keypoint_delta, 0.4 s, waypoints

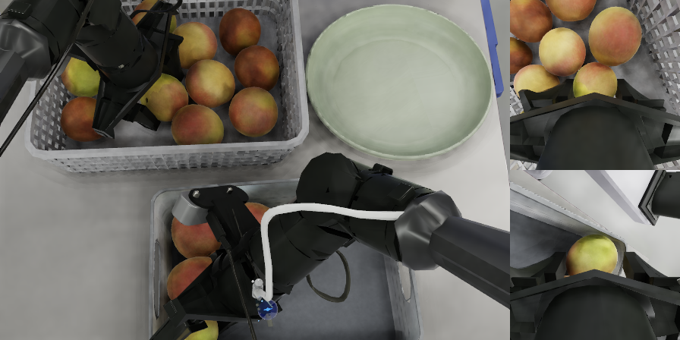R -72 677 185, -62 73 -29, -60 -68 -42, 63. L -123 693 466, 23 96 13, -42 22 -88, 52. Camera 726, -2 88 47, 100 2 0

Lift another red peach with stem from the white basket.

R519479507497498498503504501 L497464492507499517502494508
